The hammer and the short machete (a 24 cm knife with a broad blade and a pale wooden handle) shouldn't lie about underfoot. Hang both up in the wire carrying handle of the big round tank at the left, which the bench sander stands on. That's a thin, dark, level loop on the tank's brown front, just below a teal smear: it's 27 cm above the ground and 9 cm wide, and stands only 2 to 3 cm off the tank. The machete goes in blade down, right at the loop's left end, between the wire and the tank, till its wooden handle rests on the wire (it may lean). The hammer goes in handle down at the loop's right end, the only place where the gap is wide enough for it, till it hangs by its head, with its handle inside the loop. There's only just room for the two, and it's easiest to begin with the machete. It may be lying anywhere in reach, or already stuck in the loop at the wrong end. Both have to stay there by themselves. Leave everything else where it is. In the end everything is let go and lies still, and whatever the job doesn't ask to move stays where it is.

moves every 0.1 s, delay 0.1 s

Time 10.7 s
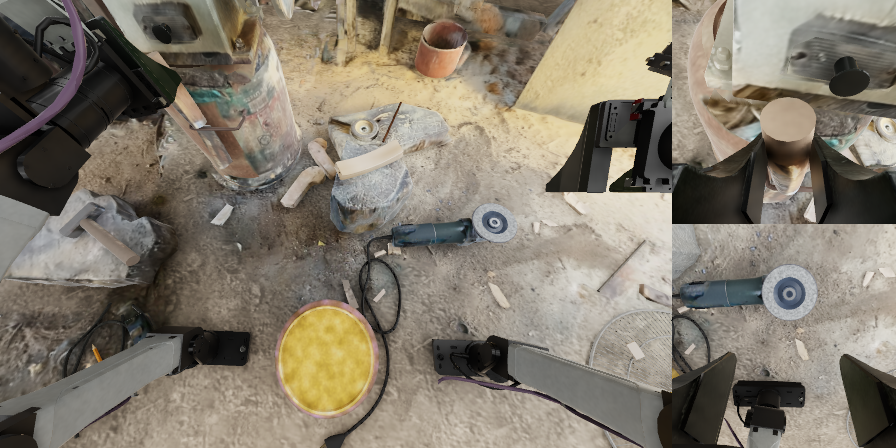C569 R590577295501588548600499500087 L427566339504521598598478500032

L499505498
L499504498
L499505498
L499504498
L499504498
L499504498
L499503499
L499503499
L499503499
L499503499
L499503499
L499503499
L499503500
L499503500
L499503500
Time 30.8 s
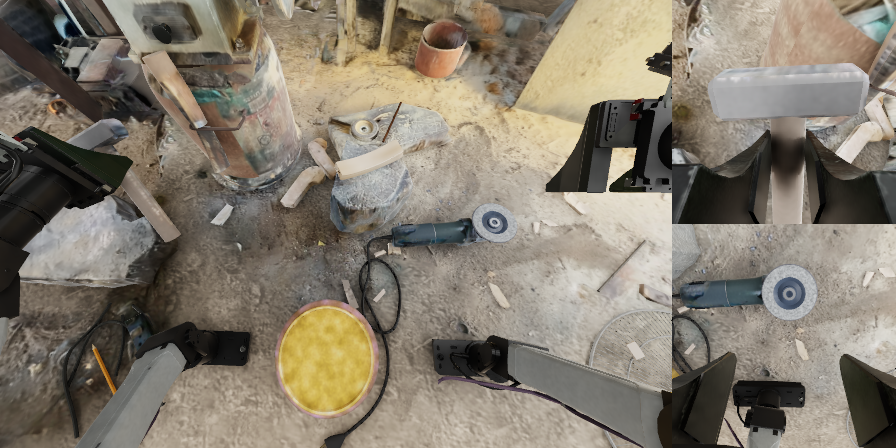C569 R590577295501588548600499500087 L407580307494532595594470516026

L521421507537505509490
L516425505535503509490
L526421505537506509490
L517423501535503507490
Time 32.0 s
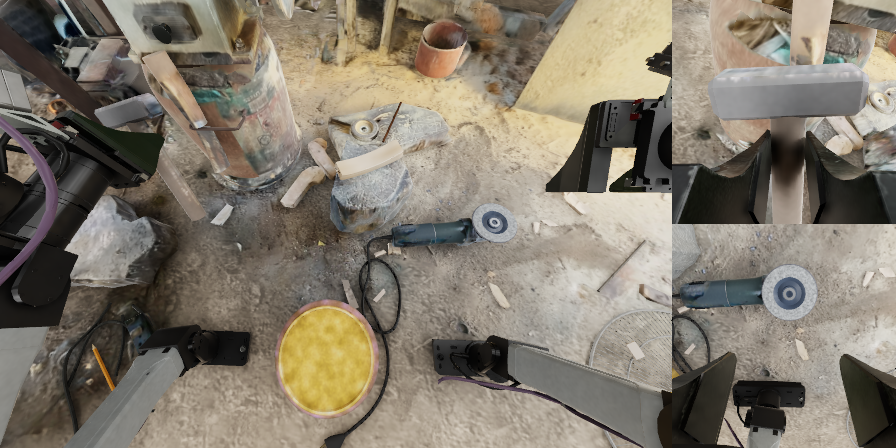C569 R590577295501588548600499500087 L423573314508513599597476496026

L512422494534502505490
L509424493533502504490
L510424493534502504490
L507428492532501503490
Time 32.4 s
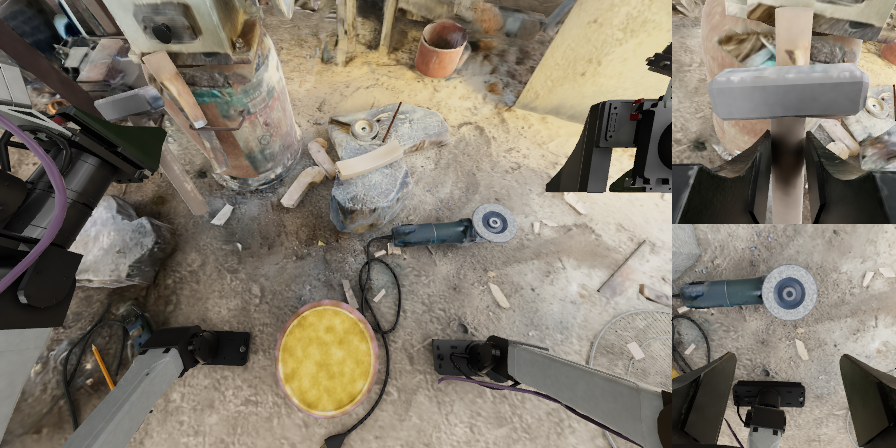C569 R590577295501588548600499500087 L426570314509508599597478493026

L518422494536504504490
L514423494535503503490
L509425493533502503490
L513421494536503503490
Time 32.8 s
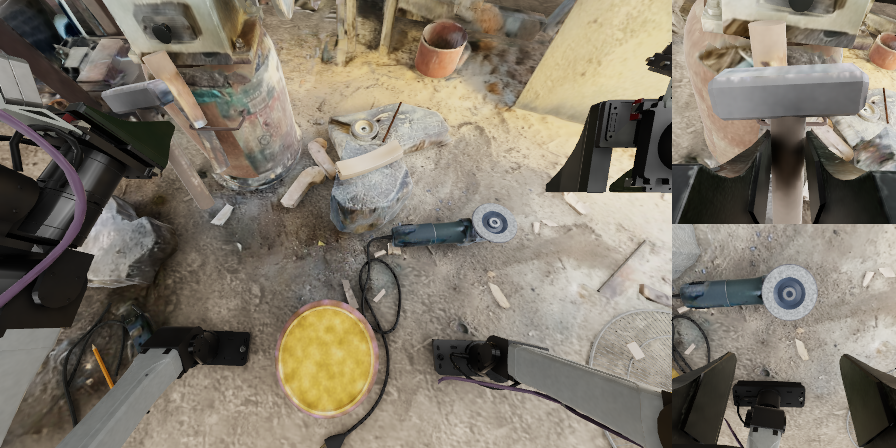C569 R590577295501588548600499500087 L431567316514502599597481486026

L511424493534502502490
L509427492532502501490
L508427490533501501490
L504428489532500500490
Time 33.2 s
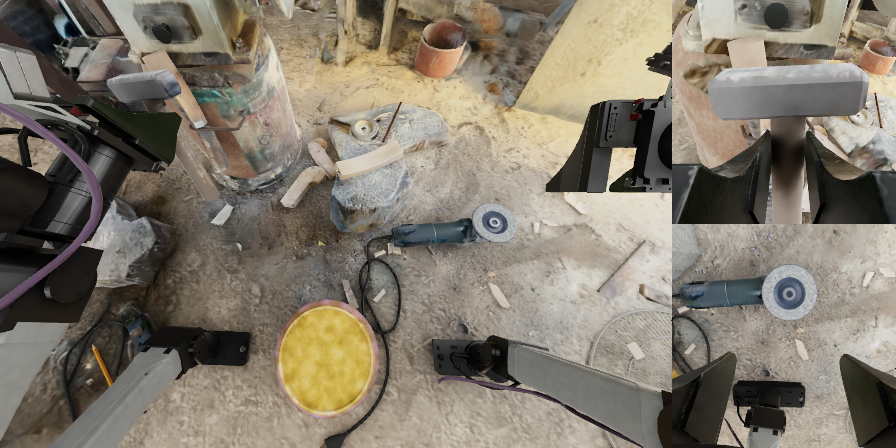C569 R590577295501588548600499500087 L434565317518497598597483482026

L515423494535503501490
L511425493533503500490
L507426491532501499490
L500427486531500498490
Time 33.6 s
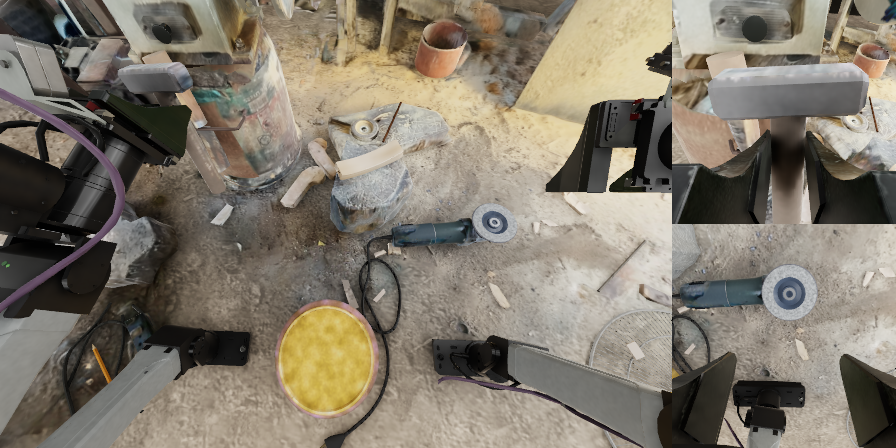C569 R590577295501588548600499500087 L438564320522493597596486477026

L498425483531499498490
L498427483530499498490
L498429483529499498490
L510425489532503499490
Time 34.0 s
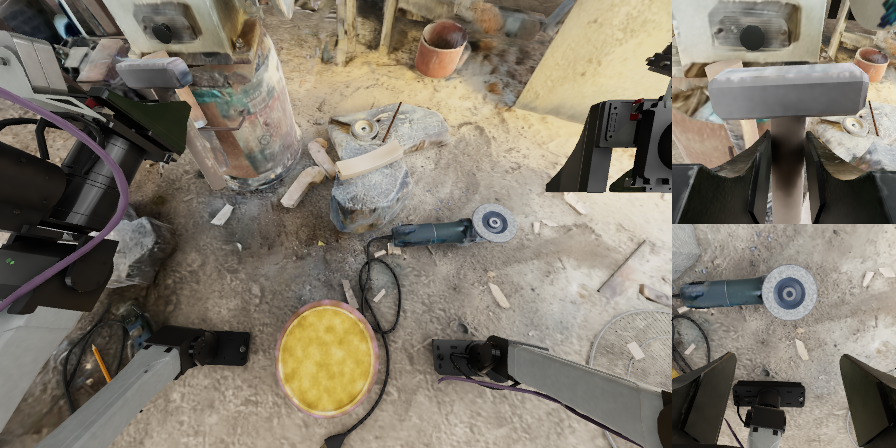C569 R590577295501588548600499500087 L439562320522490597596488477026

L516425493533504499490
L520429506532505500490
L516439516528504499490
L510444521524503499490
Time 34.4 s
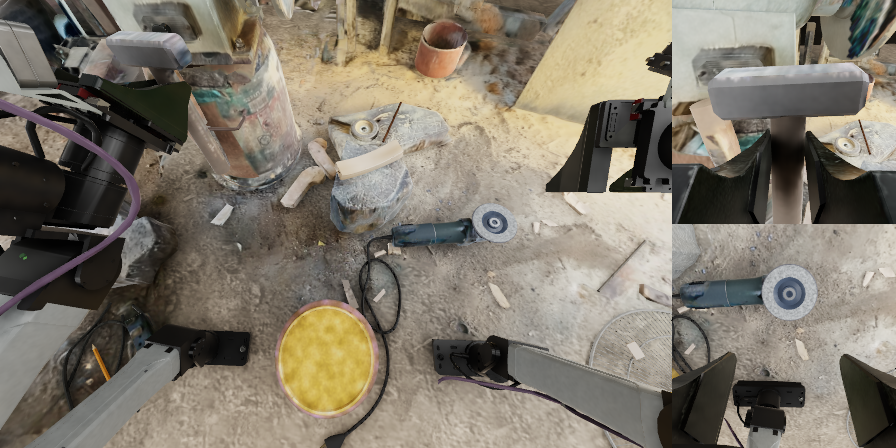C569 R590577295501588548600499500087 L444555322527478594595493471026

L506445509523502498490
L503440503523502498490
L502437501524502497490
L502438503523502497490
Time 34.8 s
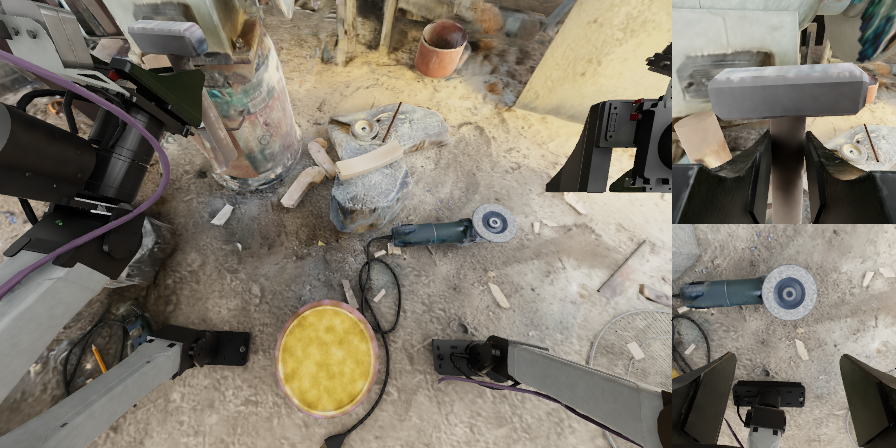C569 R590577295501588548600499500087 L445556330527477593595494471026

L502444503521502498490
L502449502520502498490
L502450501519502498490
L501450501519502498490
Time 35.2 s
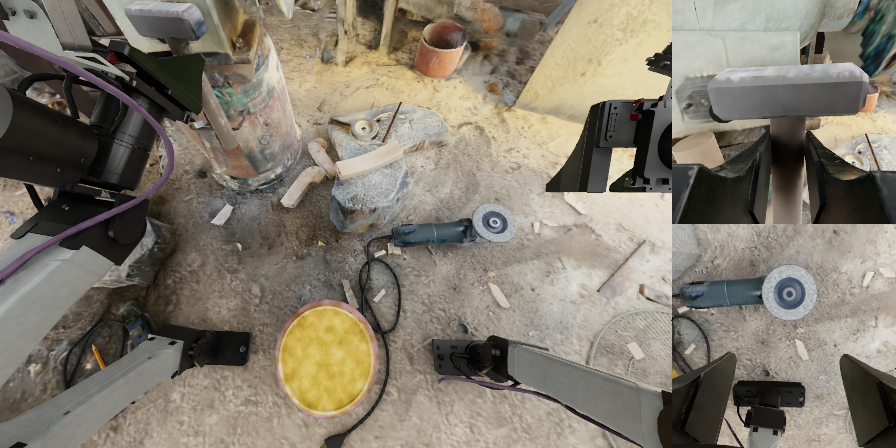C569 R590577295501588548600499500087 L446554333527474593595495470026

L501449500519502498490
L501449500519502498490
L500449498519502498490
L500449495519502498490
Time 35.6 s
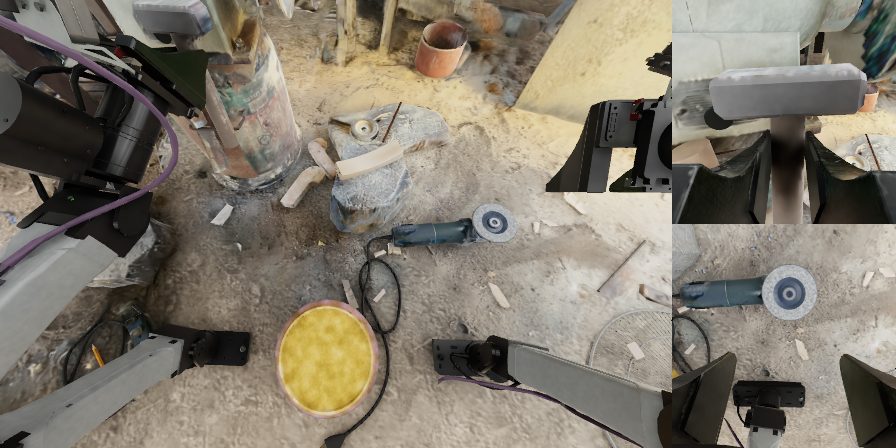C569 R590577295501588548600499500087 L447554335528475593595495470026

L499449494520501497490
L499449494520501497490
L499449494520501497490
L498450493519501497490
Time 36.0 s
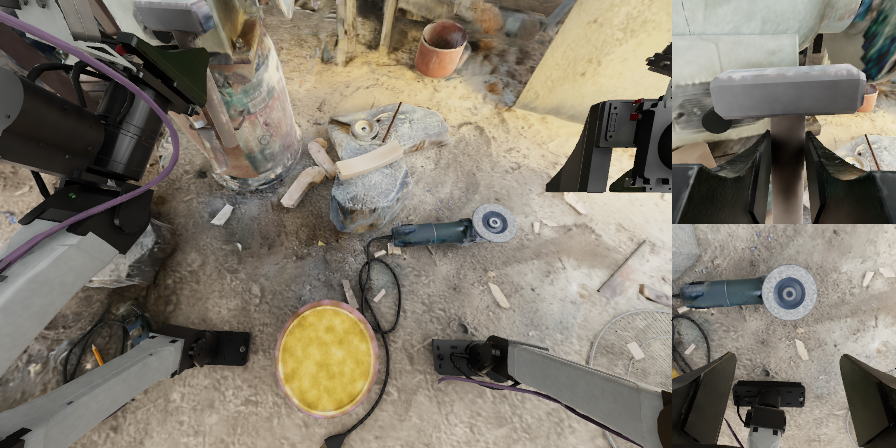C569 R590577295501588548600499500087 L447553336529474592595495469026

L497454491518500497490
L496463491515500498490
L497476493511500498490
L499488495506500499490
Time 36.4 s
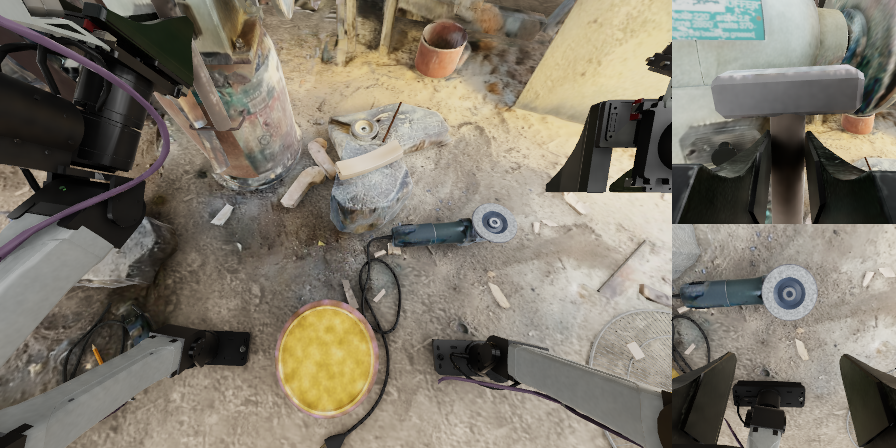C569 R590577295501588548600499500087 L447543335529462588595498468026

L501496497
L501501498
L502504499
L501505500
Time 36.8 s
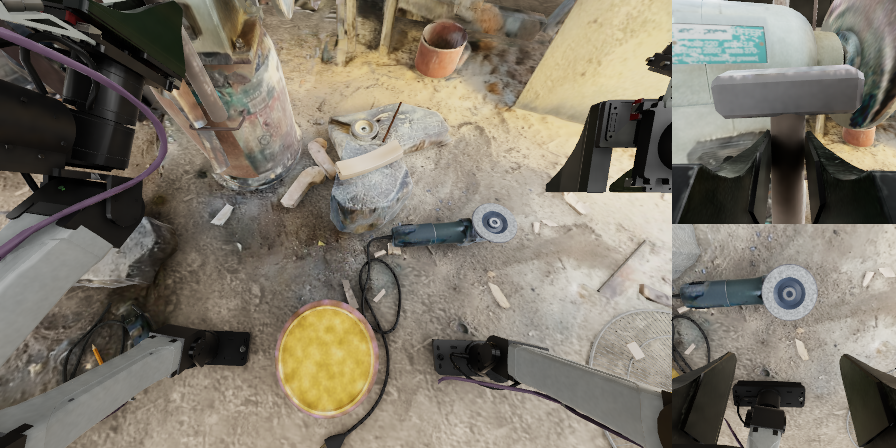C569 R590577295501588548600499500087 L446540335528458586595499468026

L501505500
L501505500
L501505500
L501505500
L500505500
L500505500
L499507503500492500490
L498509505502485500490
L496511507503478500490
L492511509505473499490
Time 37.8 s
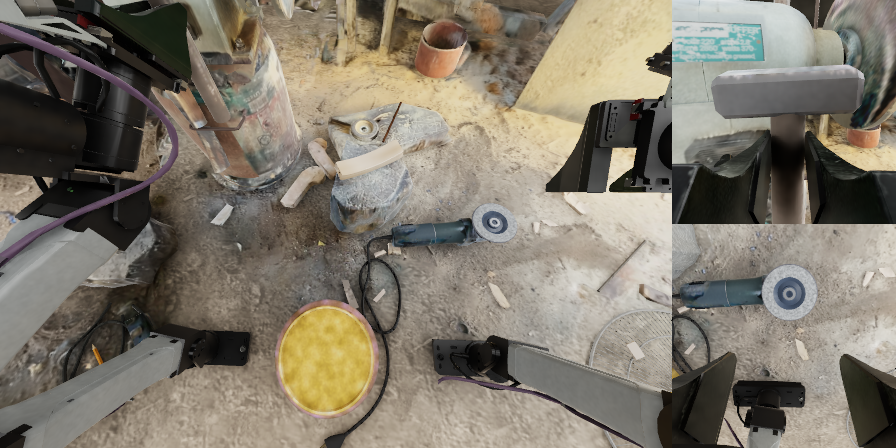C569 R590577295501588548600499500087 L448541334524457587596499473026

L486513512505470499490
L483517513504469499490
L483524510502472499490
L485526506500476500490
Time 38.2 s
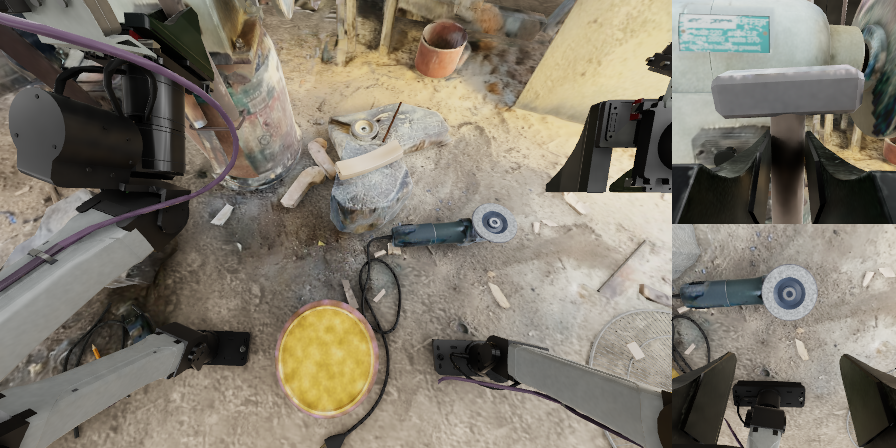C569 R590577295501588548600499500087 L448543337504453588600500495026

L488530503498478500490
L491533502497479500490
L494539502495479500490
L497549503492479500490
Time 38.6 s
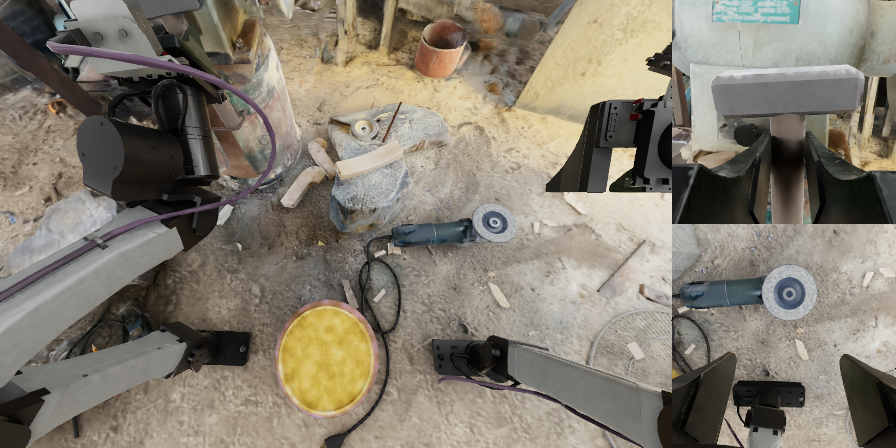C569 R590577295501588548600499500087 L445549337483453587598498518026

L499553504489481501490
L500553503488483501490
L502550501489487501490
L503548501489490502490
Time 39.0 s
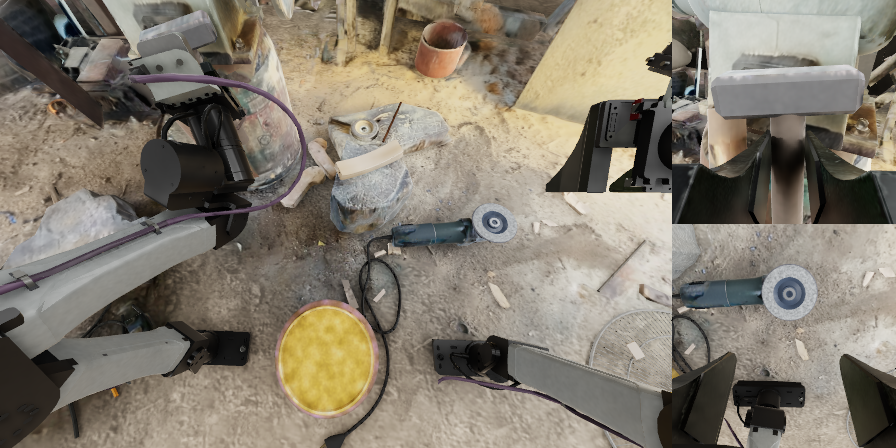C569 R590577295501588548600499500087 L444561337465459584593495537026

L505547501489492503490
L506546502488494504490
L507544503487496505490
L507538504488498507490
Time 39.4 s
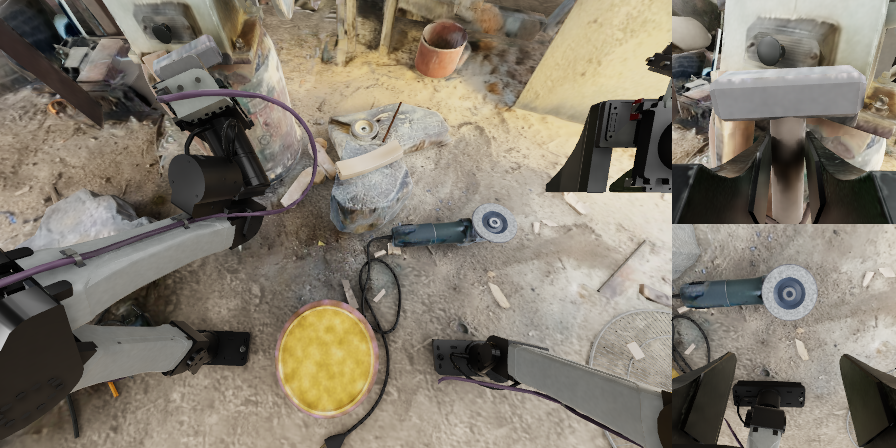C569 R590577295501588548600499500087 L443567336455463581589490545026

L507537504487499508490
L508539505487499508490
L509542505486498508490
L509544506485498509490
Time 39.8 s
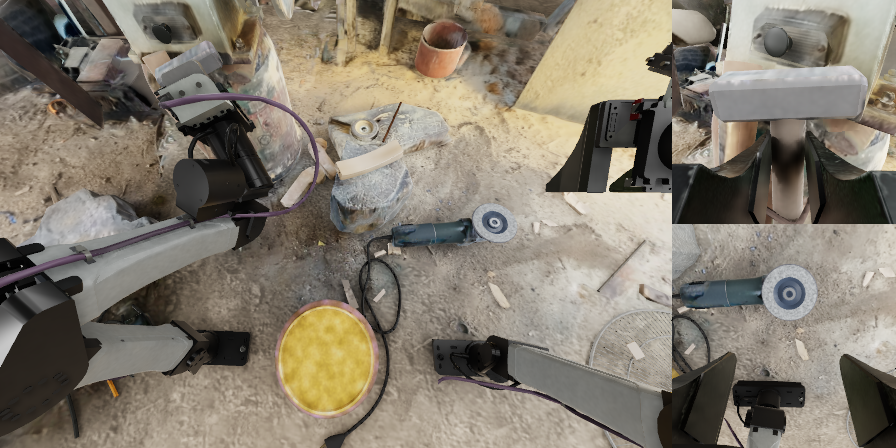C569 R590577295501588548600499500087 L443569335452465580587488547026

L509543506485499509490
L509539505487500509490
L509534504488500508490
L509532504489501509490
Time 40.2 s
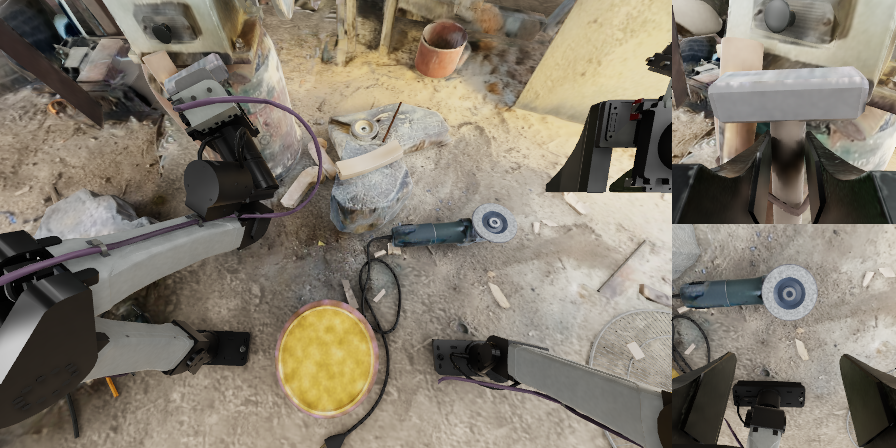C569 R590577295501588548600499500087 L443573335449468580586490550026

L509530504489501509490
L508529504490501509490
L508528504490501509490
L508528504490502509490
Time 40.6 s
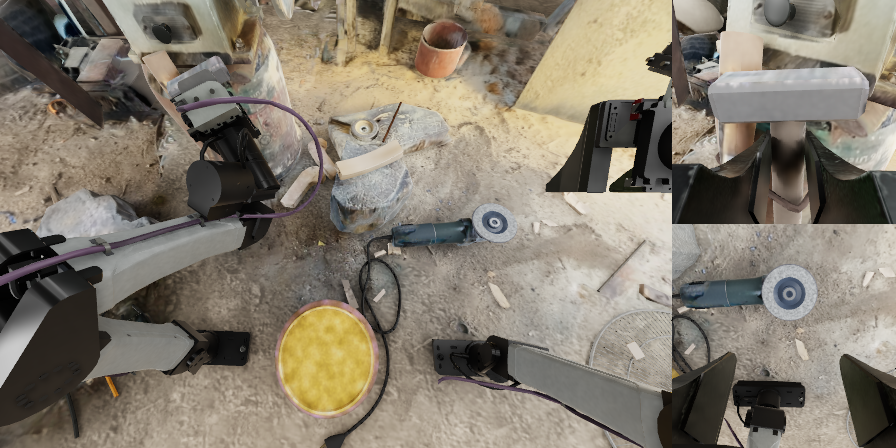C569 R590577295501588548600499500087 L443574335449469580586491551026

L508524504491502508490
L506515503494501506490
L504508503496501504490
L503504503497501503490
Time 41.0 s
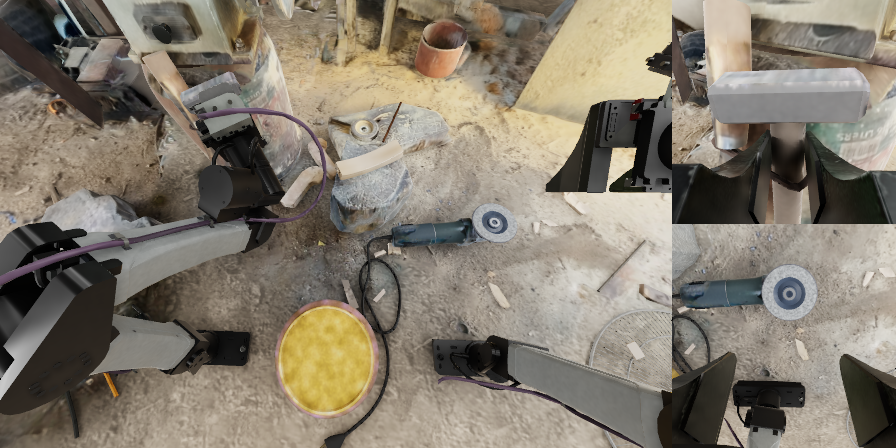C569 R590577295501588548600499500087 L444580336451472582586498551026

L502502502
L502501502
L502500502
L501500502
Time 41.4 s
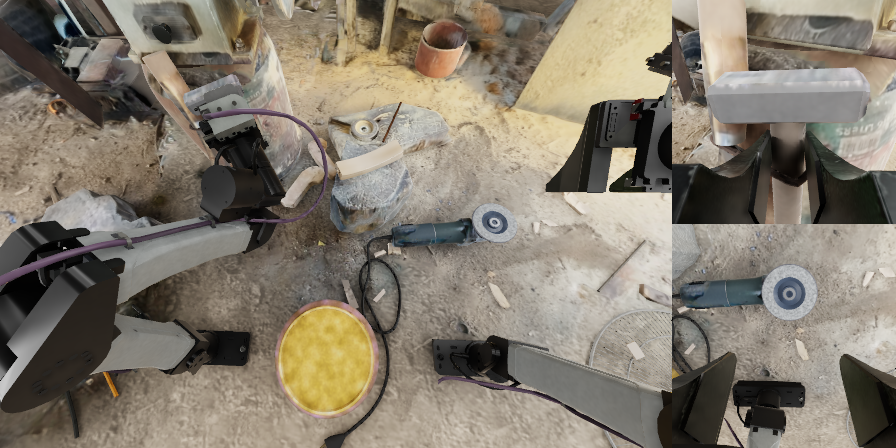C569 R590577295501588548600499500087 L445581336451472583586500551026

L501500502
L501500502
L501500502
L501500502
L501500502
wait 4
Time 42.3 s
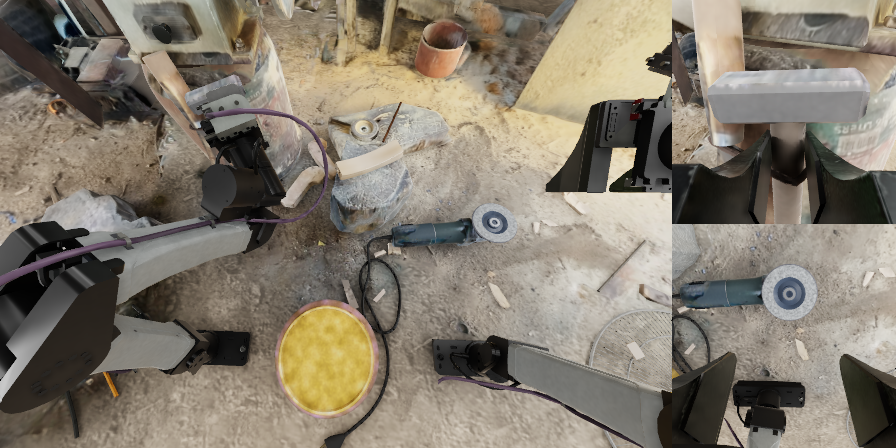C569 R590577295501588548600499500087 L445581336452473583586502550026

L501499500500501499514
L501499500501501499512
L501499500501500499511
L497498498501498498500
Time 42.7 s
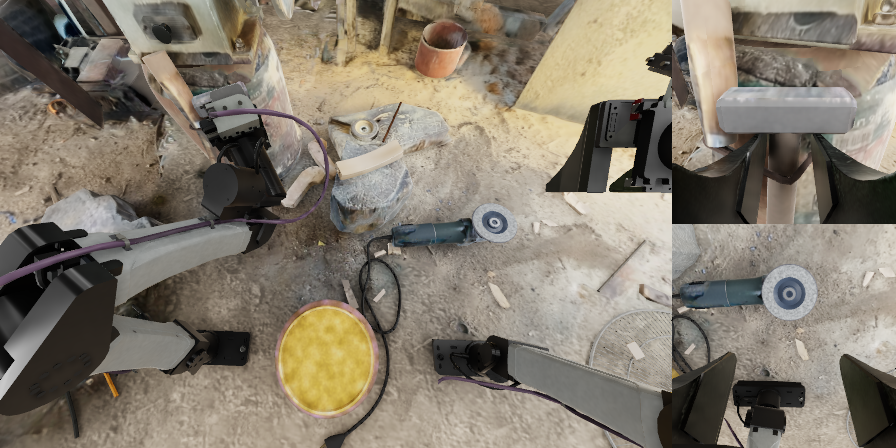C569 R590577295501588548600499500087 L446581337455473585588504548037

L496498498501498497500
L496498498501498497500
L498500495501498497500
L500501492500499497500
L501502489500499497500
L501504486499499497500
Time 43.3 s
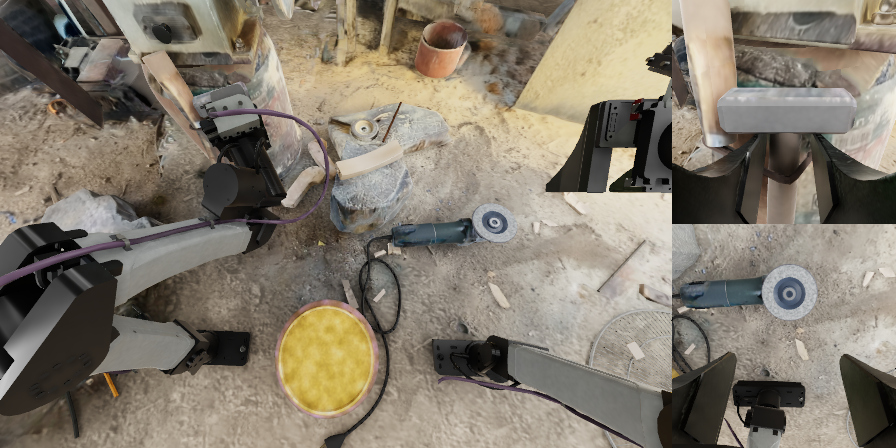C569 R590577295501588548600499500087 L446581336455473585588503548037

L502504484499499497500
L502504484498499498500
L502504481
L502503479498499498500
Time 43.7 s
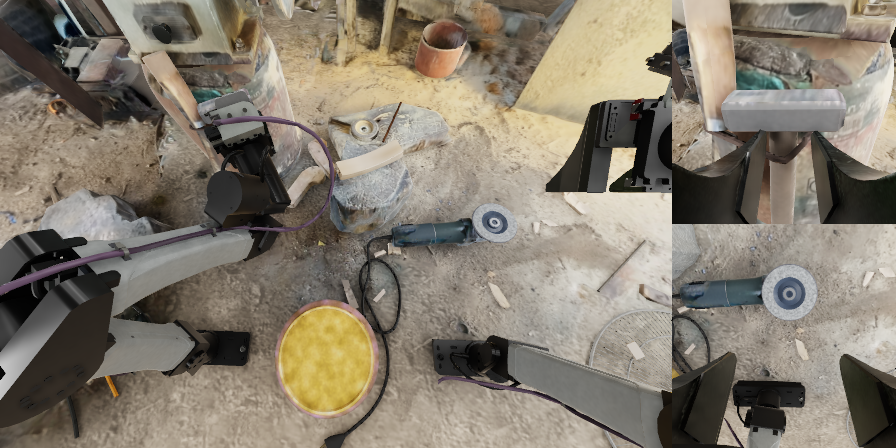C569 R590577295501588548600499500087 L449582333455475586588502547037

L503500473497499498533
L505504470494499499533
L504509473492498500520
L502514477490497502500
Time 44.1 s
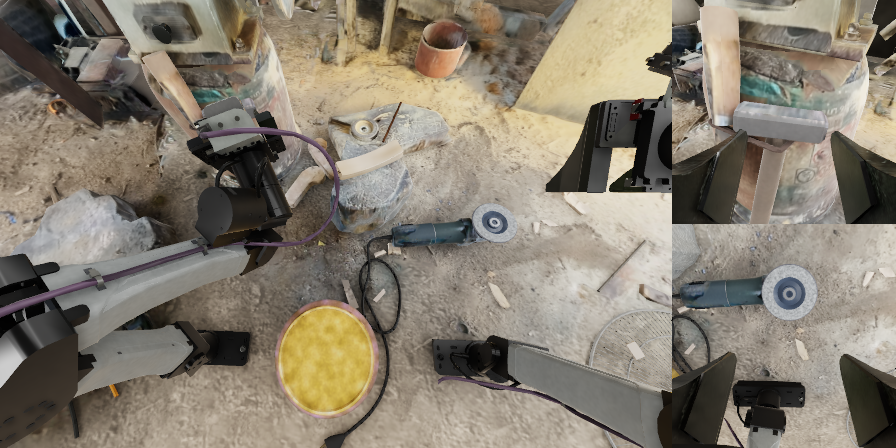C569 R590577295501588548600499500087 L453576326458473587591494542070

L500518481488496505500
L501520484487496507500
L500521486487496508500
L499522488487496508500
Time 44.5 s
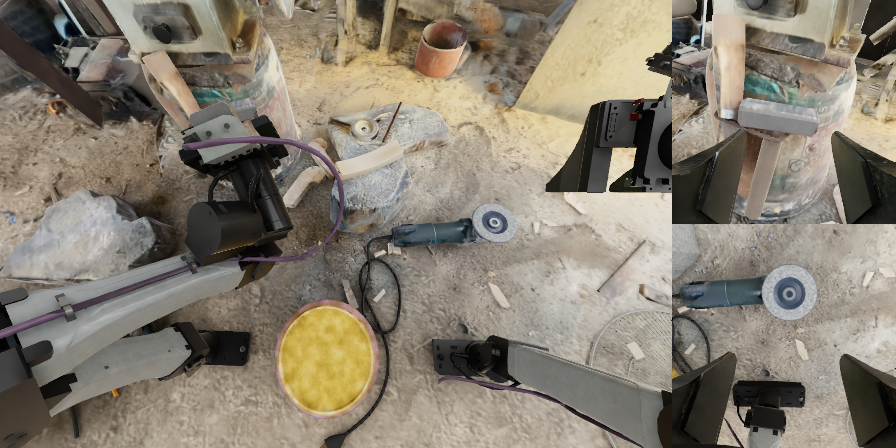C569 R590577295501588548600499500087 L456573320458475587591489540070

L499522489487496508500
L499522490488496508500
L500522490488496509500
L500522491488496509500
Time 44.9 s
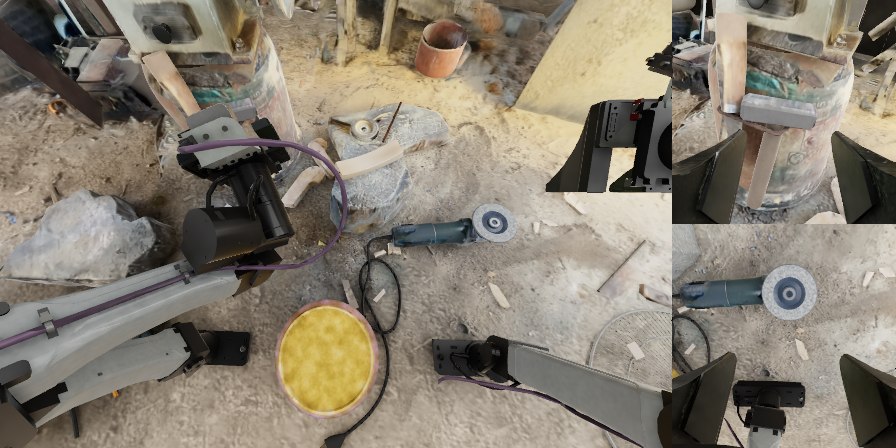C569 R590577295501588548600499500087 L457573318458478588591489540070

L498522493489496509500
L496521495490496509500
L496521497490496509500
L496521497490497509500
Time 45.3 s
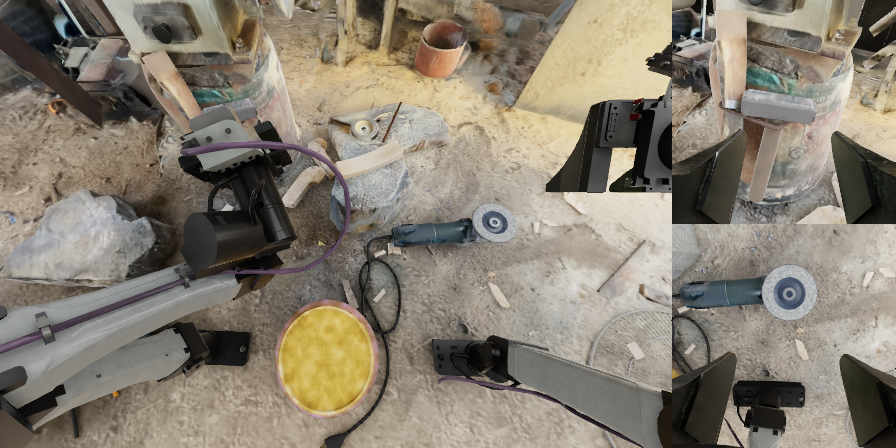C569 R590577295501588548600499500087 L458573316458479588591490540070

L496521497490497509500
L496521497490497508500
L498519498492497507500
L499513499494498505500
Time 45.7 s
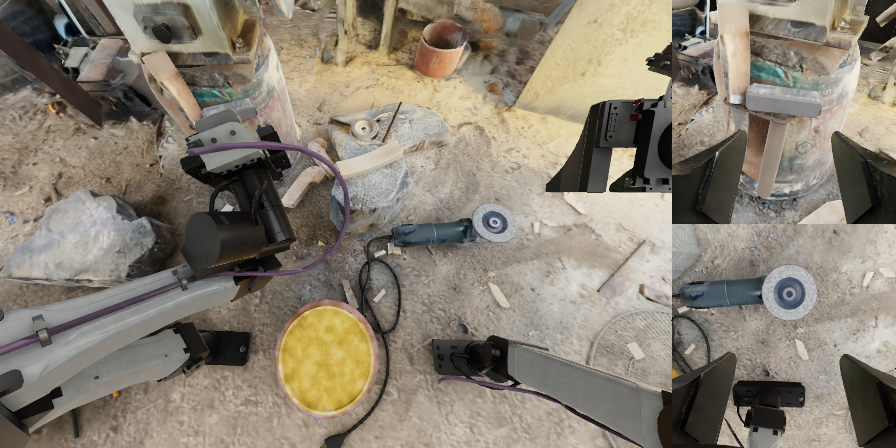C569 R590577295501588548600499500087 L457575316458481589591494542070

L500508500497499503500
L500505501
L500503501
L501502501
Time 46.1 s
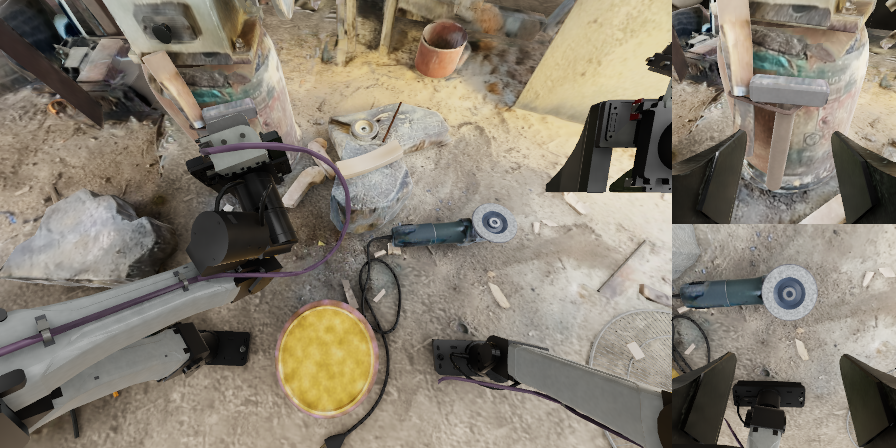C569 R590577295501588548600499500087 L457578315457484589590501543070

hold
hold
hold
hold
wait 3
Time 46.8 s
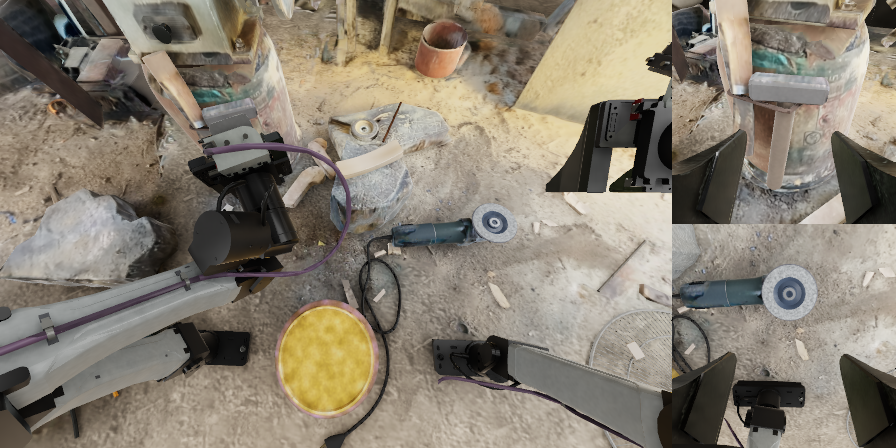C569 R590577295501588548600499500087 L457578316457484589590502543070

hold
hold
hold
hold
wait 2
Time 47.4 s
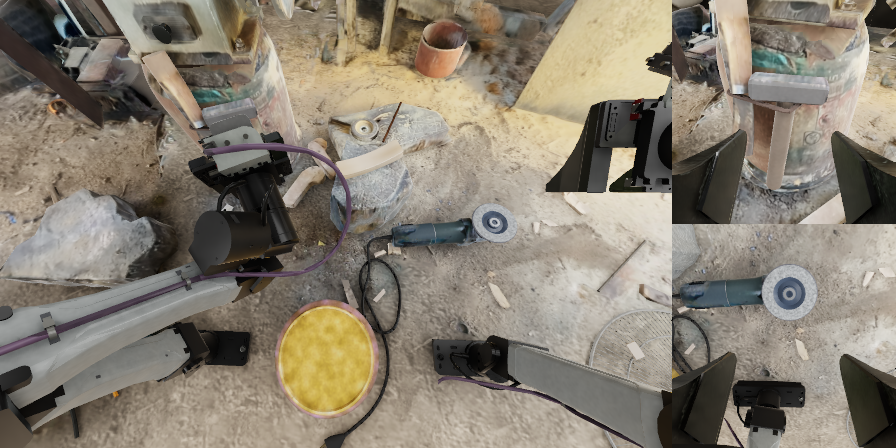C569 R590577295501588548600499500087 L457578316457484589590502543070

done
